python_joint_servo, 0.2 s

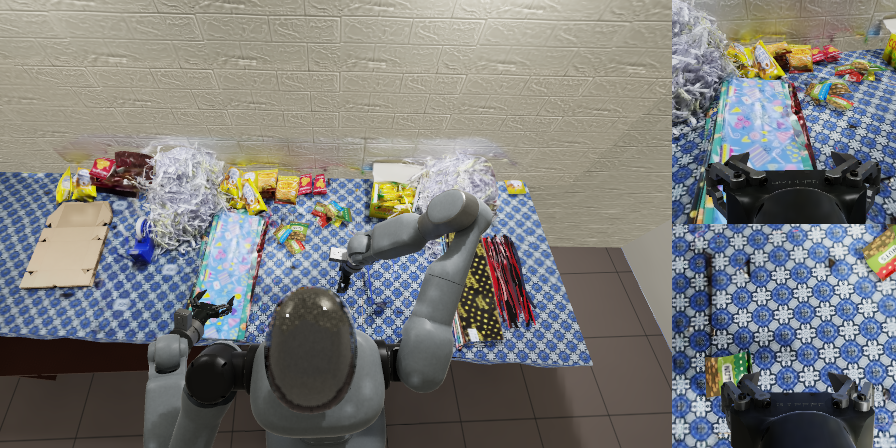R joints 46 70 -118 112 89 -25 -6, 348 -67 90, 0 23 -97, 99 -14 -3, 86. L joints 130 -72 -75 -136 -28 32 31, 292 348 178, 77 -20 -60, -25 -97 1, 102. Camera -90 -27 1339, 48 -3 -88, -4 -100 1
right.servo_j([0.798, 1.217, -2.056, 1.960, 1.560, -0.430, -0.096])
right.gripper.move(0.086)
left.servo_j([2.265, -1.258, -1.303, -2.372, -0.491, 0.550, 0.536])
left.gripper.move(0.102)

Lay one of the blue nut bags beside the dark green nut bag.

right.servo_j([0.794, 1.219, -2.048, 1.898, 1.596, -0.440, -0.104])
right.gripper.move(0.081)
